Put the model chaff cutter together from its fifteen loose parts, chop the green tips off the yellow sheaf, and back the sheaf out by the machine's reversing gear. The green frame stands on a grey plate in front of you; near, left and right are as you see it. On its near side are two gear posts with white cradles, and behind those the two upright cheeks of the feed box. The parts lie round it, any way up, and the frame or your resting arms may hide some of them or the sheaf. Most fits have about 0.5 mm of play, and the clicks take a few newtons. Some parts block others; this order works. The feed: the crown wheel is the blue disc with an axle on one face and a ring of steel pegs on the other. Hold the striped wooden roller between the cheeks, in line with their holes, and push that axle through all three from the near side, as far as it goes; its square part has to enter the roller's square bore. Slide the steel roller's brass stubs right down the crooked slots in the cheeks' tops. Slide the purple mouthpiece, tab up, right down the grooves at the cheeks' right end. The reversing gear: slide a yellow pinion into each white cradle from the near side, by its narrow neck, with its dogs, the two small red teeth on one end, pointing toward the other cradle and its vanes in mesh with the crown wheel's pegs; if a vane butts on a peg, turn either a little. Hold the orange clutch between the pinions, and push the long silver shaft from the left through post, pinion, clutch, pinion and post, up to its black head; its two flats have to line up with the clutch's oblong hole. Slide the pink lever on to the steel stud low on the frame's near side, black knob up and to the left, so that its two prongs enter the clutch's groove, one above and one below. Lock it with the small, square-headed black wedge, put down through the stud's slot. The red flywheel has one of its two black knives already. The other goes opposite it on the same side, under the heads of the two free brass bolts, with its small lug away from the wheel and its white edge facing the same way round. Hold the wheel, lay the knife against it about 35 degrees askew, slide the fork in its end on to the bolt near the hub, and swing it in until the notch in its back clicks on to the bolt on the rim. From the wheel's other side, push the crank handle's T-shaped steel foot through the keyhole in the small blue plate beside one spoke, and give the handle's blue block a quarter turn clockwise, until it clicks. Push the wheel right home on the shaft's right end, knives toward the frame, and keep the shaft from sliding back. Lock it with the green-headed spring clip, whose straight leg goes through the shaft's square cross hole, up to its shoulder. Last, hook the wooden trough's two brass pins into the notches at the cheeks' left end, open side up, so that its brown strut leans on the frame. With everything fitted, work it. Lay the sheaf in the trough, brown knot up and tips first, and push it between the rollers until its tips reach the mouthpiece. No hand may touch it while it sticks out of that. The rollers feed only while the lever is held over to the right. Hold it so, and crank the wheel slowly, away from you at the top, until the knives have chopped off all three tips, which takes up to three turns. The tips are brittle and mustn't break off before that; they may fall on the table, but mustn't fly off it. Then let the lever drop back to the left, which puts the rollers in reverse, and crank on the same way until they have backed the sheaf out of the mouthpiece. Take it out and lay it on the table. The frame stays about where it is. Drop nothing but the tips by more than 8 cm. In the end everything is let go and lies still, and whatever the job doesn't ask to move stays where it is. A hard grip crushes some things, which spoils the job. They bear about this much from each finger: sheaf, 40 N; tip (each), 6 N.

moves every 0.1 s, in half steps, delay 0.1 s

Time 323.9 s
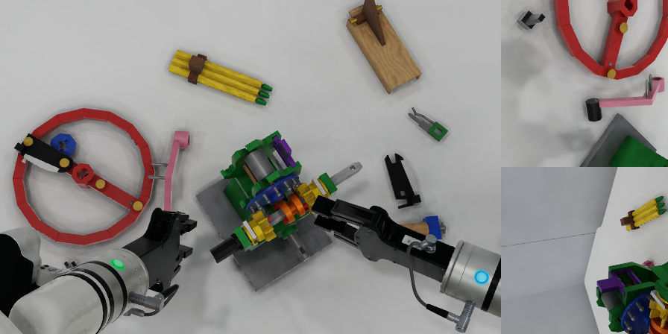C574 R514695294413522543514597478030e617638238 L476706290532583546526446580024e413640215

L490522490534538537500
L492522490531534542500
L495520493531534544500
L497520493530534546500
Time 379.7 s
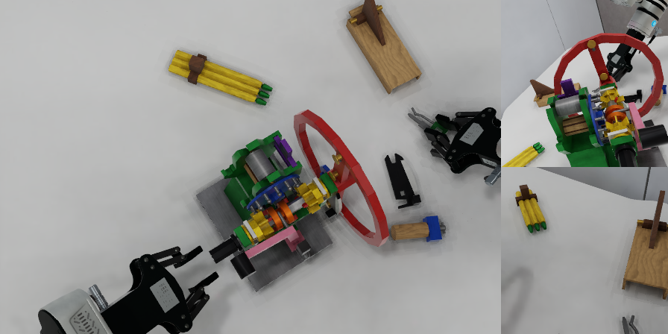C574 R555730329443566549566501575017e609640248 L483704282566548557552526418026e437651184

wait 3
R500474498498502502490
R500448498496504501490
R512450492480516509490
R523466486462528517490
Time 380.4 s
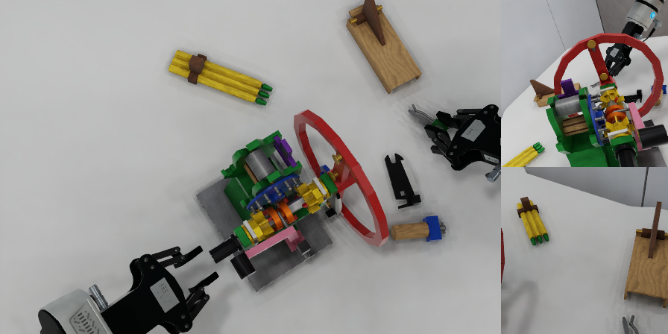C574 R555724327443568547571511569017e613634250 L483704282566548557552526418026e437651184

R521474488456532520490
R515478486454532520490
R505478483454532520490
R501474482454532520490
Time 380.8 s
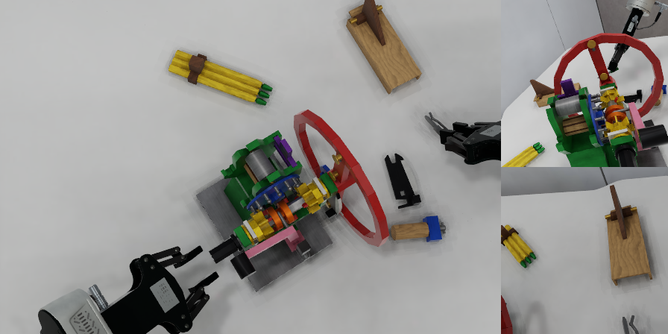C574 R557720323443574536581544539017e617624256 L483704282566548557552526418026e437651184

R489470480452530518490
R484468479450530517490
R473462481452530516490
R467462478451530513490
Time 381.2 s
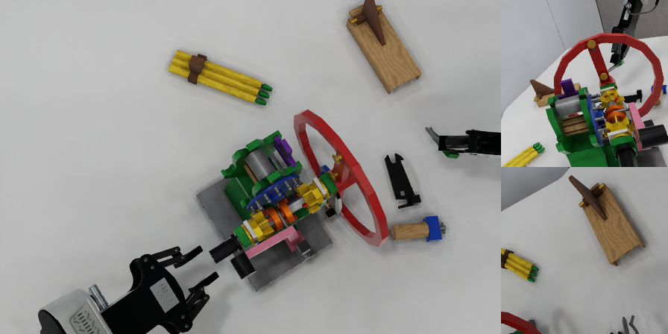C574 R554714318440577522578563497017e616615262 L483704282566548557552526418026e437651184

R454458475449528513490
R448456474447528511490
R444454475448528507490
R440454475448528505490
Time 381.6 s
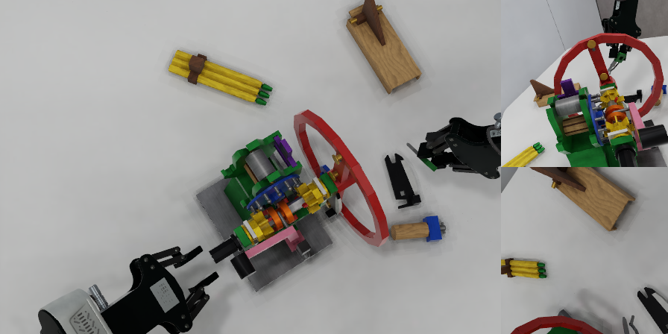C574 R544706311436577505567558454017e610609269 L483704282566548557552526418026e437651184

R435452476448526505490
R432454473446526504490e457498525
R441462477457520504490e468508517
R457476480469514502490
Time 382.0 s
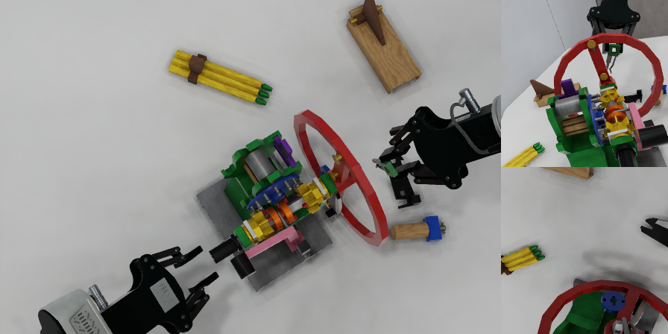C574 R531696307433574490553537423017e603606275 L483704282566548557552526418026e437651184

R479490490484508501490
R492496497
hold
hold
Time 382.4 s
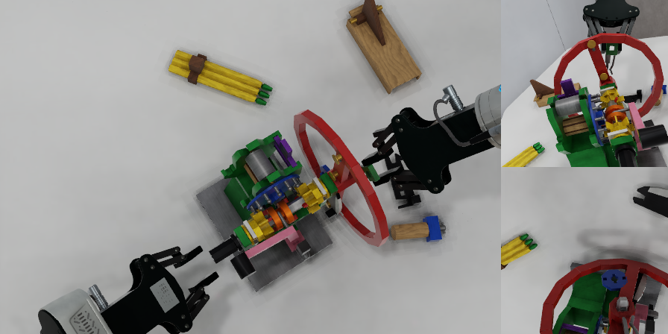C574 R529695305432573487550531419017e600606276 L483704282566548557552526418026e437651184

hold
R500502498
R500504500
R500506500
R500506500
R500506498e507518493
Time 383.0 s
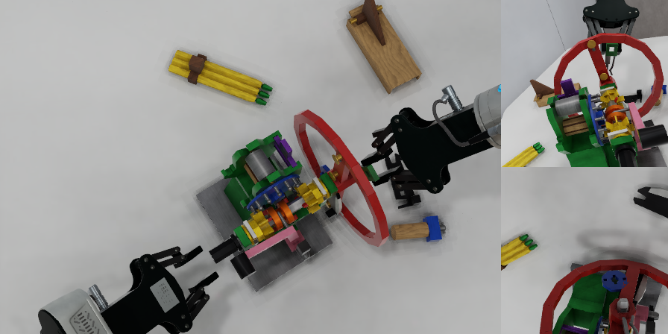C574 R528696305432573487550531419017e600607276 L483704282566548557552526418026e437651184

R500506500e508520491
R500510498
R500508498
R500506500
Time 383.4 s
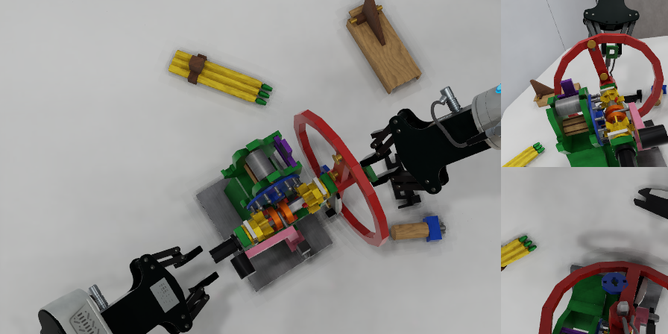C574 R528697305432573487550531419017e600610275 L483704282566548557552526418026e437651184

R500506500
R500506500
R500506502
R500506502
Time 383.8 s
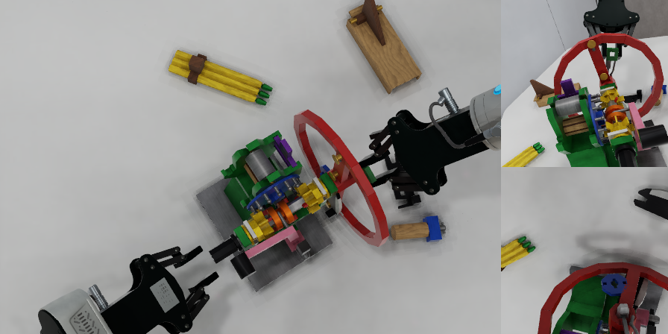C574 R528698306432573487550531419017e600610275 L483704282566548557552526418026e437651184

R498506500
R500504500
R500504502
R500506502
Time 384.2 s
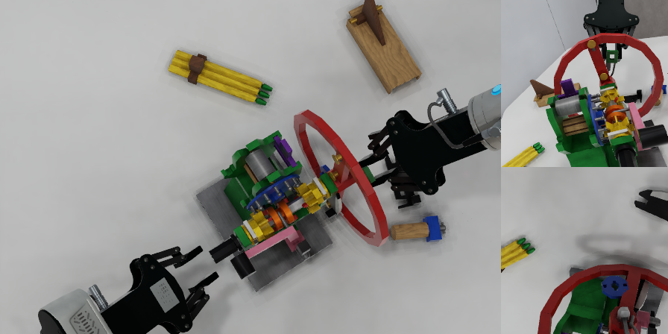C574 R528698306432573487550531419017e599611275 L483704282566548557552526418026e437651184

R498506500e501512496
R500506502
R500506502
R500504500
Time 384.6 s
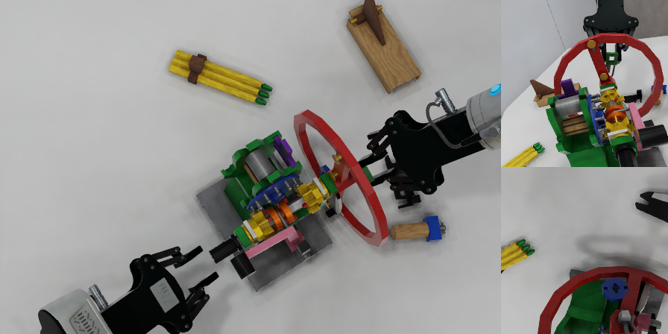C574 R528699306432573486550531419017e599613275 L483704282566548557552526418026e437651184

hold
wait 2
R500506502
R499510504
R497510504
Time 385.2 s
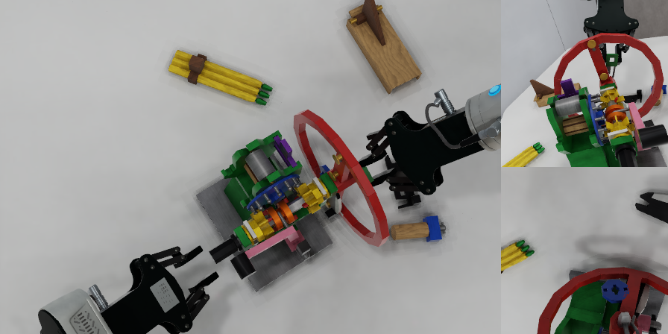C574 R528700306432572487550531419017e598614275 L483704282566548557552526418026e437651184

R497510504
R498510502
R498510502
R500506502
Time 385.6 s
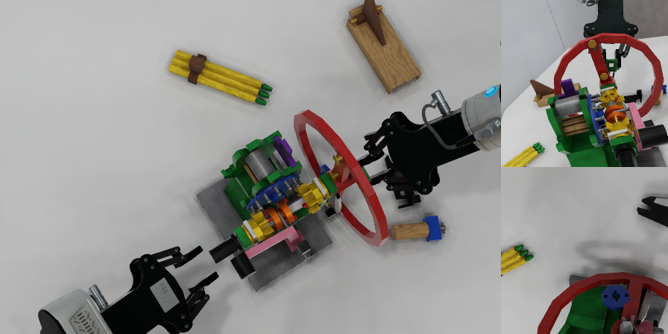C574 R527702307432573487549531419017e597615275 L483704282566548557552526418026e437651184

hold
hold
hold
R500500500502498498514
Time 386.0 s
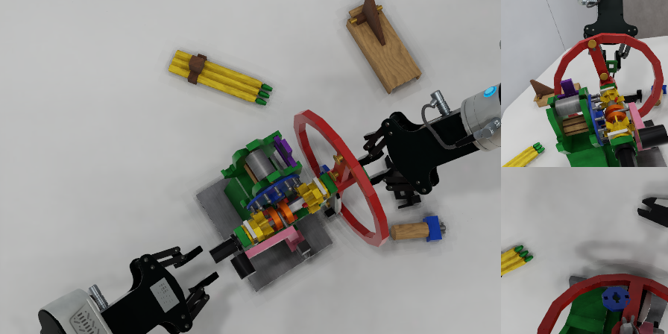C574 R527702307432572487549531419017e596616275 L483704282566548557552526418026e437651184

R500500500502498498506
hold
hold
hold
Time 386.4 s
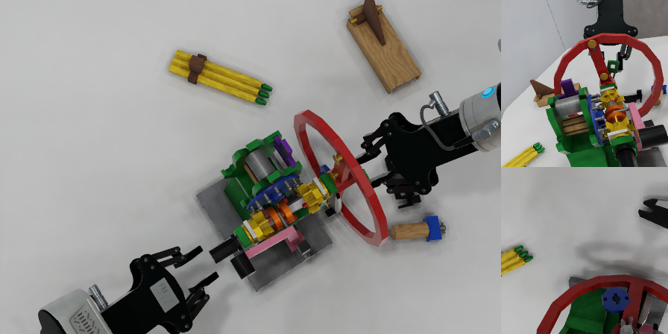C574 R527703307433573487550532420023e597615275 L483704282566548557552526418026e437651184

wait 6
R513486504
R525472507
R541484497497514485500
R552502485495524471500
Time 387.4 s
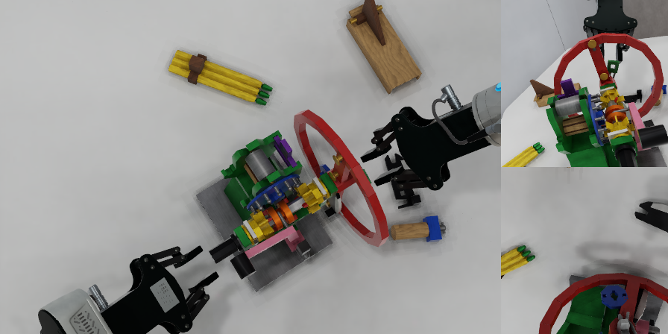C574 R531700307435576488547528416023e599610275 L483704282566548557552526418026e437651184

R560524470495530458519
R560536470495538450519
R553536467495538448512
R548532470495536448500e458462521
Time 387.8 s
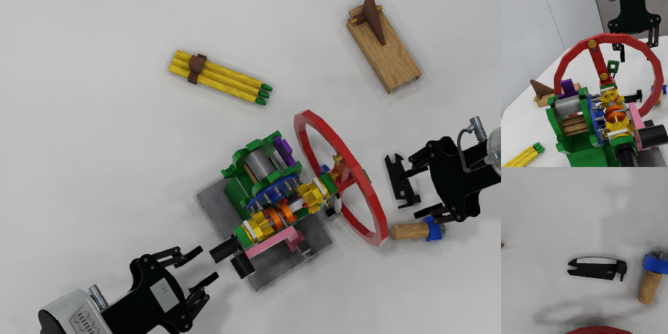C574 R545708300464593497526507404041e602597275 L483704282566548557552526418026e437651184

R531526475495524460500
R525526474496518469500
R511516484497508483500
R500506490
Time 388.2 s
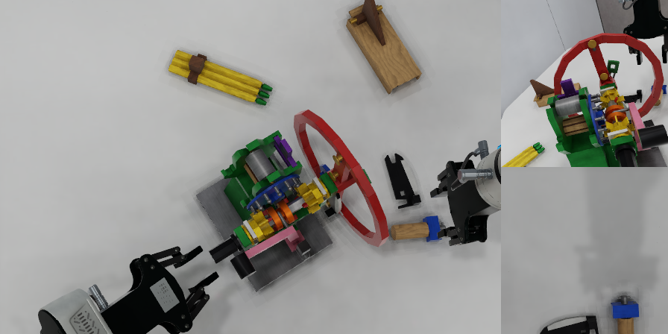C574 R551712296486599498511499401041e596594278 L483704282566548557552526418026e437651184

hold
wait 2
R504522503
R510546502
R511556498
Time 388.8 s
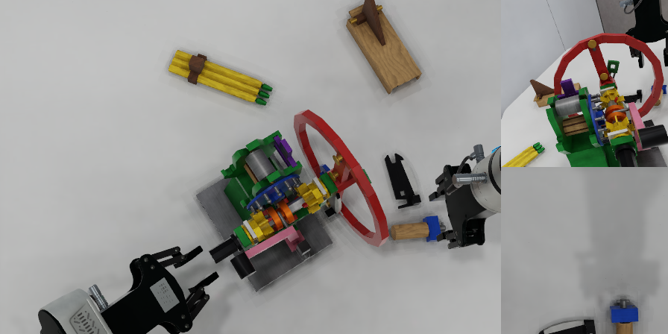C574 R552716297486599498512500401041e596597278 L483704282566548557552526418026e437651184

R507550495e512558490
R503540496e514554488
R508530491
R503524492
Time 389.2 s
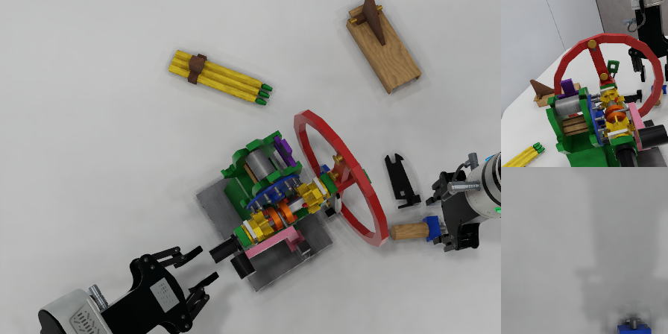C574 R553724296486599498511500401041e597606277 L483704282566548557552526418026e437651184

R498520498
R498520498e510536488
R501518496e515540484
R504516491
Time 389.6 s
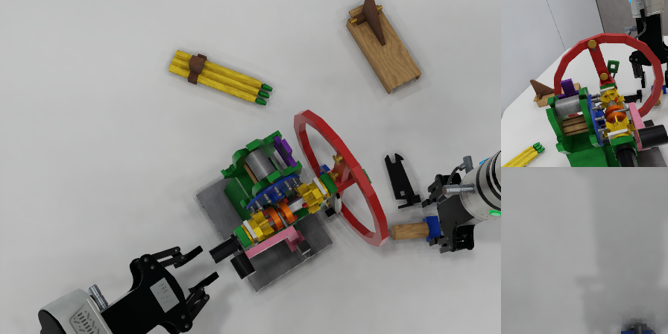C574 R552727297486599499512500401041e597611276 L483704282566548557552526418026e437651184

R501512492
R500510498
R500512498e509530485
R500512498e511534484
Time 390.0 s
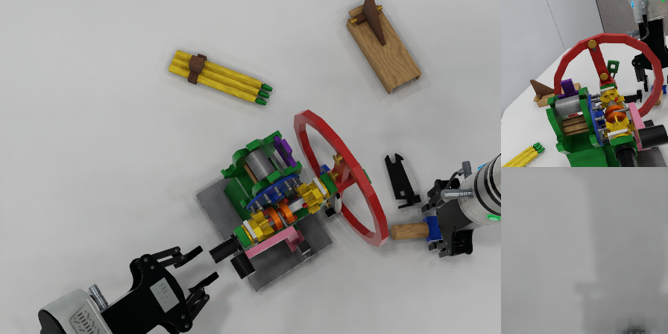C574 R552729297486599499512500401041e598614275 L483704282566548557552526418026e437651184

R504512491498500500460
R503506492500500500460
R500502498500500500471
R500502498500500500471
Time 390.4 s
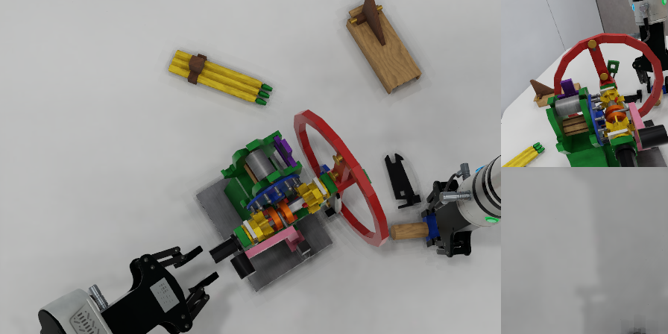C574 R552730296486599498512500401030e599617273 L483704282566548557552526418026e437651185

R500502498500500500471
R500502498
R500500498
R500500498
R500502498
R500474498 L509480504509508504500
R500446500500496500490 L521460508521518508500
R494418509509470496490 L536430515534530514500
R490404510518450493490 L543414520543536518500
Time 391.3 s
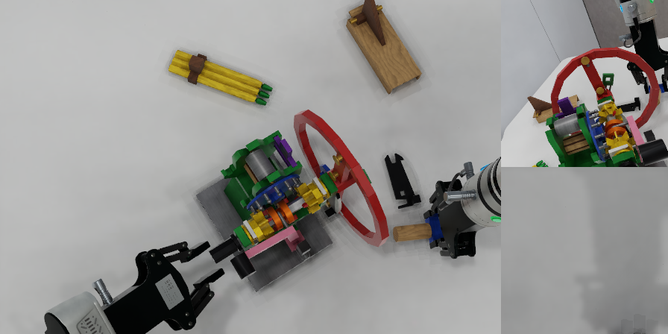C574 R552722295487599498520501402030e601610274 L487697284570545556540540418026e435651187

R484398509522438492490 L547406523547540519500
R488398512524436490490 L547408521547540519500e454492551
R483400513524436492490e504438503 L547418521547540521500e457492559
R484400511522436492490e504440499 L547430521547540521500
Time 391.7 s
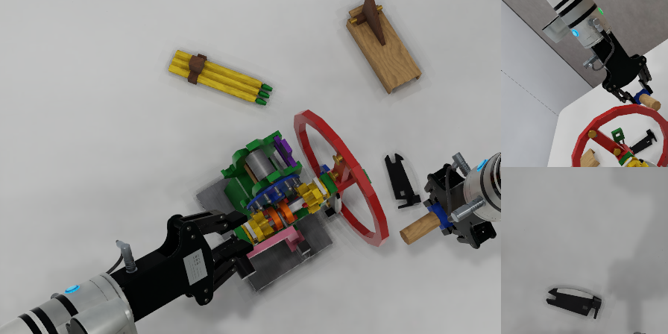C574 R548701296491599509562513423030e601596276 L497678288579538548509571430026e429650196

R488406508522436490490 L549444521547540521500
R486408510522436490490 L549454521547540519500
R484416509522436492490 L547470521545540519500
R484424509522438492490 L547482521545540520500
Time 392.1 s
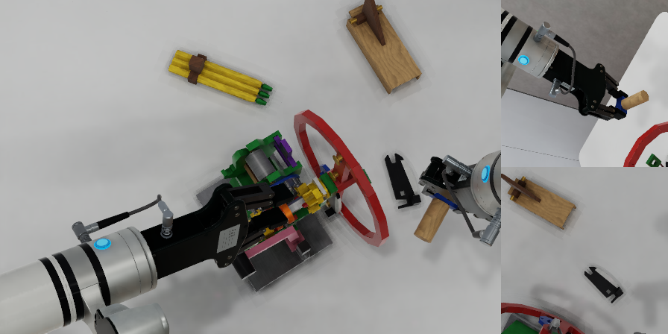C574 R545684297490598519591516463030e602585275 L506669292586535537481590460026e425649211

R486434508522438492490 L547496521545540520500
R484442509524438492490 L549504519545540519500
R484452509524438492490 L552510518543540518500
R482460507522438492490 L552512518543540518500
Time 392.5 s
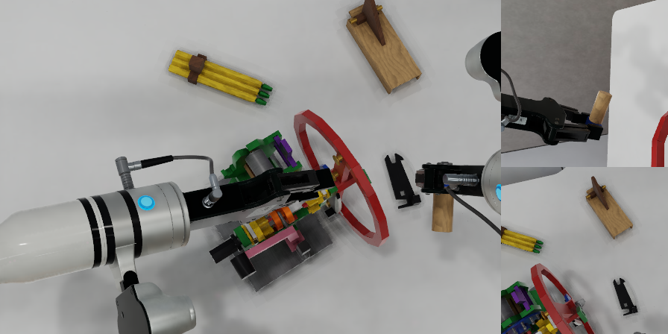C574 R541673298485595529599512512030e603577272 L515670297589538524460592502026e427647226

R482472507522438492490 L542510516534532514500
R482480507522438492490 L533506510524522511500
R485492505520440491490 L518502503513512506500
R487502504520440493490 L506500499
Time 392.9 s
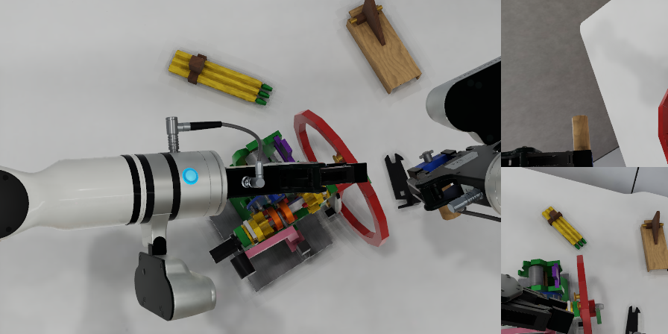C574 R537669299476591534582501557030e607575269 L522672299589541517455586526026e430645235

R485510503520438493490e526520491
R485516503520440491490
R486520501520442493490
R484522499518438493490
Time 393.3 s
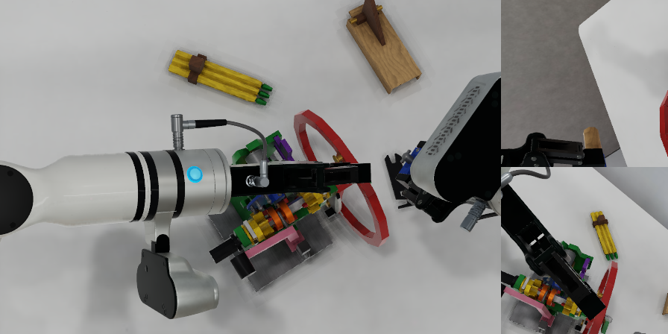C574 R534672299465587533546485587030e610578268 L522672299589542516455585526026e431645236

R485522503518440491490
R484520509520442493490
R485516505515454495490e508518499
R491512506511468498490e506516501
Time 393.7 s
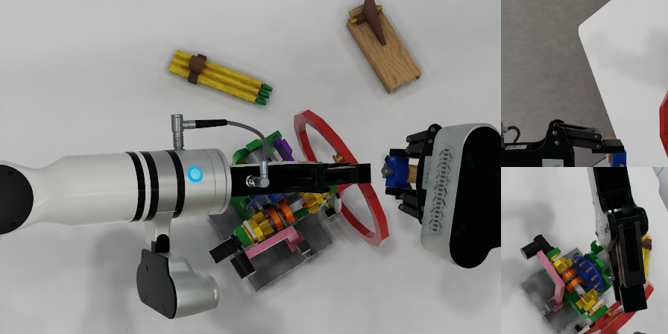C574 R531676300457586528504471596030e612580267 L522672299589542516455585526026e431645236

R496508501504484499490
R499502504
R498498502
R499498504
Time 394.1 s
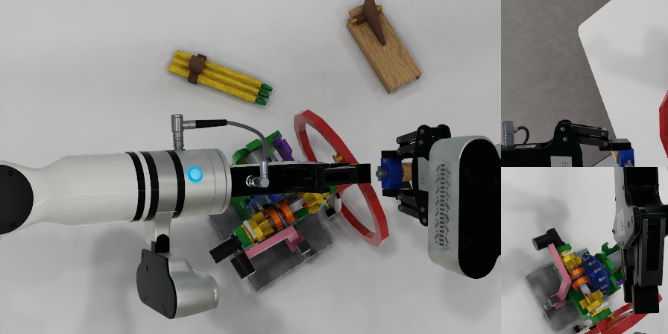C574 R530677300455586526497469595030e612581267 L522672299589542516455585526026e431645236

R500498502
R500498502
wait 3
L516508503
L528514505500498502500
L530510503
L526506503502498500500
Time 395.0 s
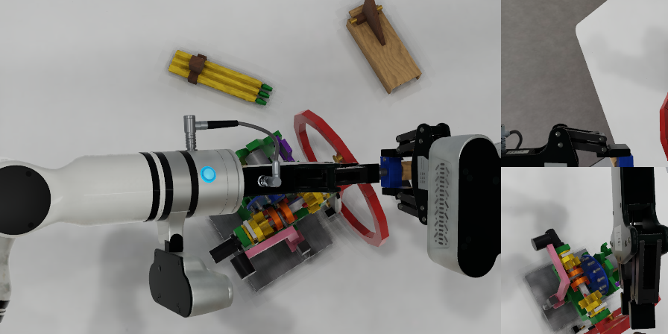C574 R530677300455585527497469595030e612581267 L525674299589543517454585526026e433645237

L522506504
L520504502
L516504503
L512504502500498500500
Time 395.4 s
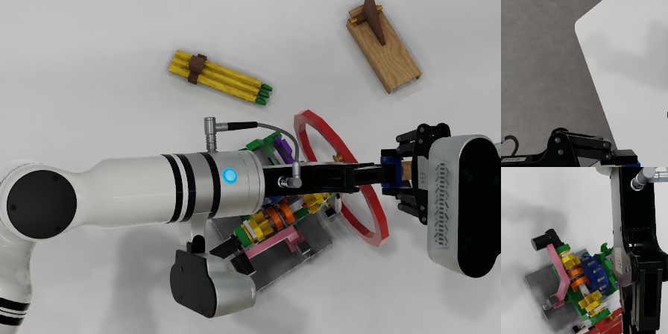C574 R530677300455585527497469595030e612581267 L529676300588543518453585526026e435646237

L512504502
L516502503e497496506
L514502503e497494508
L506500503500500500475
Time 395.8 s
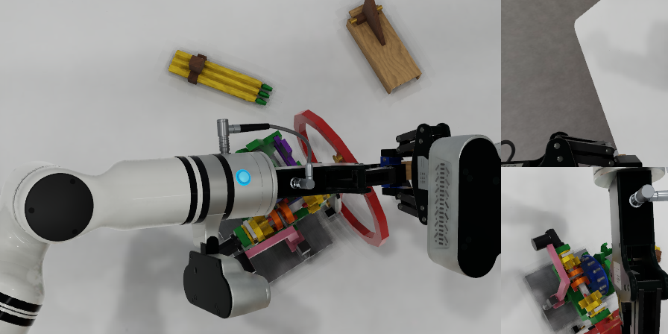C574 R530677300455585527497469595030e612581267 L531677300588544518453584525026e435646238

L502498502500500500475
L500498502500500498487
L500500502500498498488
L500500502500498500488
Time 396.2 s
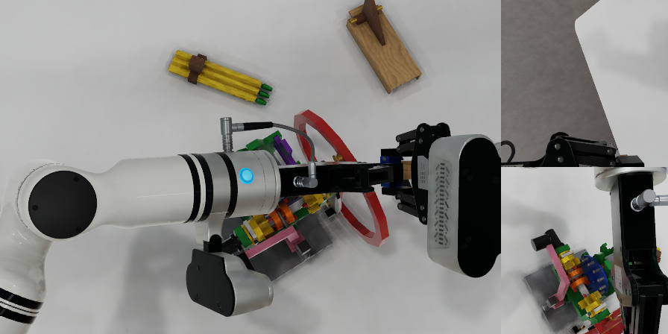C574 R530677300455585527497469595030e612581267 L531677300588543518453585526014e435646238

hold
hold
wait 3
R500500500500500500514
R500500500500500500510
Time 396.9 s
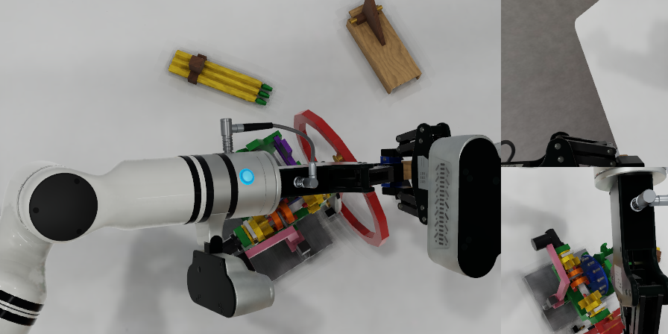C574 R530677300455585527497469595030e612581267 L532677300588543518453585525013e435646238

R500500500500500500507
hold
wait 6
R500502502499494516500
R500504502500488535500
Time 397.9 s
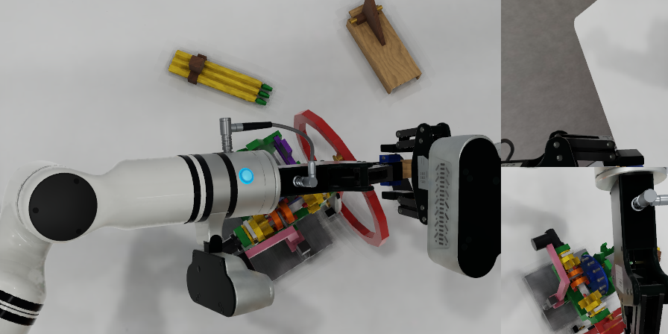C574 R529676299450583525494468595038e615583266 L531677301588544519453584525013e435646238

R512508510497494540500
R514508513495496540500
R506508509494492546500e567672415
R513518498489492551500e543684410
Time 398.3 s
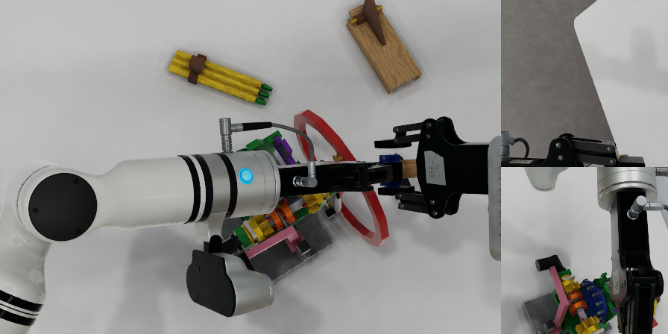C574 R529676301430569519491465593038e623597257 L531677301588543519453584525014e435646238

R513518496486494552500e508666424
R509518496487494548500
R501512496491496527461
R496508497492502509461
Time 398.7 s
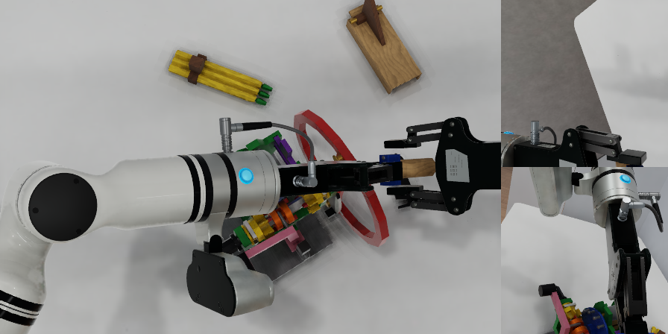C574 R531679301412546511495468595030e625621247 L531677301588544519453584525014e435646238

R496498499500500502471
R498498500500500502471
R498498500500500502471
hold
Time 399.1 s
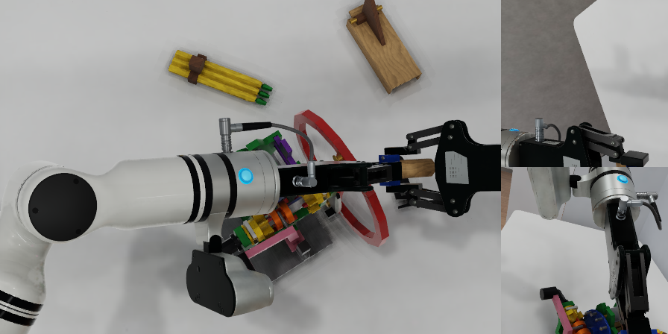C574 R531679301412546511495468595029e624623246 L531677301588544519453584525013e435646238

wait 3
L500498498500500500514
L500498498500500500509
L500500500500500500507
L497504504
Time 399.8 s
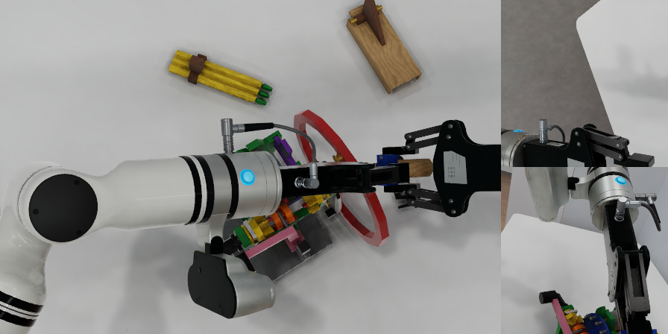C574 R530678301411545511496469595029e624624246 L532676300588543518453585526022e435646238

L498504502
hold
hold
hold
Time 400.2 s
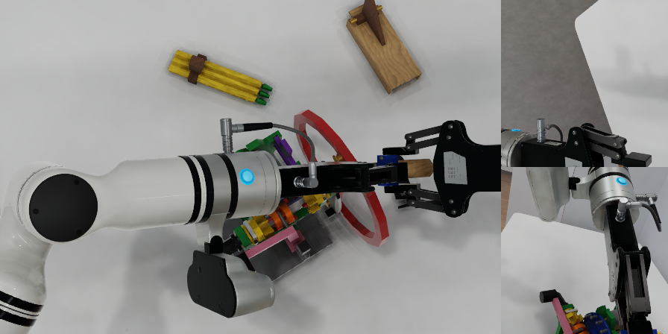C574 R530679301411545511496469595029e624624246 L531677300588544519453584525022e434646237

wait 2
L476488496
L455478492
R509524506509498498490 L424480480492482501506
R516548511515496495490 L408486467486462501506
R528586515522496492490 L407498463478452498500
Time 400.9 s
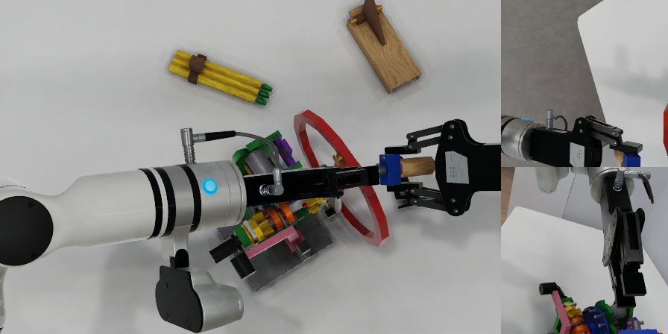C574 R532683303412547512493462592029e622627246 L519672297585545528451586514027e427646227

R533606518530494491490 L413502462471448493500
R529618518534492492490 L425506466464450487500
R519616516538490491490 L436506470462454483500
R491600506547488490490 L445508476461456481500
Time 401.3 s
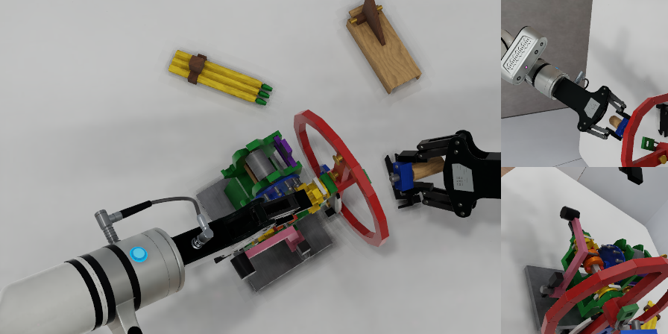C574 R540706307415549520481438576029e614637245 L504673290576547545461588474028e423648206

R464580499553486489490 L451510477459456478500
R456554494540488491490 L457520480460456476500
R463536491530492493490 L459530480460458476500
R478514496516496499490 L462546483460458476500
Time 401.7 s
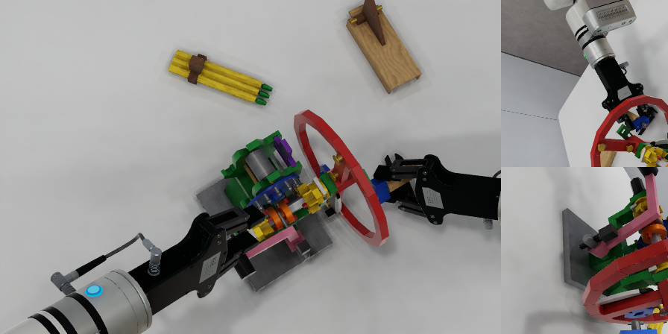C574 R533718308417548528469418548029e606645243 L495676286569549554490579440028e427648192

R491506494 L466556486460456476500
L472570489458456476500
L475578491458458476500
L477586494458458476500
